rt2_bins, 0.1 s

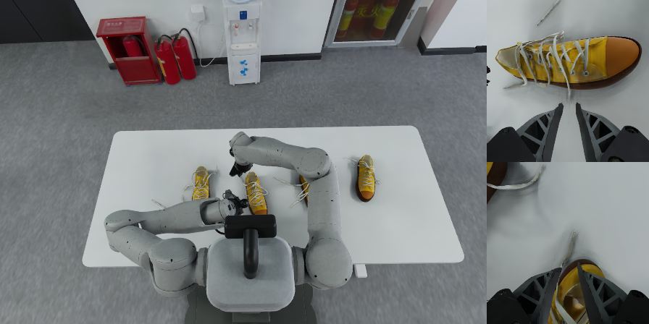R 474 28 79, 6 6 -100, 67 -74 -1, 25. L 322 33 74, 44 -31 -84, -88 -31 -34, 20. Camera -129 1 1268, 49 2 -87, -1 -100 -2

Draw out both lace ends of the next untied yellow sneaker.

0 129 128 119 128 128 128 180 131 125 120 128 128 128 193
